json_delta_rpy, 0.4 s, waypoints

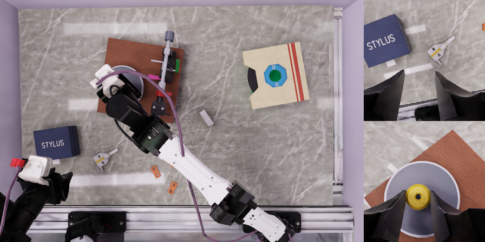R 465 205 120, 67 57 -48, 65 -76 -1, 36. L 214 343 192, 62 -14 -77, -20 -98 1, 46. Camera 359 1 856, 0 1 -100, 0 -100 -1

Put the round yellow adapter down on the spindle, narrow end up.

{"right": {"position": {"x": 4.8, "y": -2.2, "z": -1.0}, "rotation": {"roll": -0.6, "pitch": 0.2, "yaw": -0.2}, "grip": 0.00}, "left": {"position": {"x": 0.0, "y": -0.1, "z": 0.1}, "grip": 0.53}}
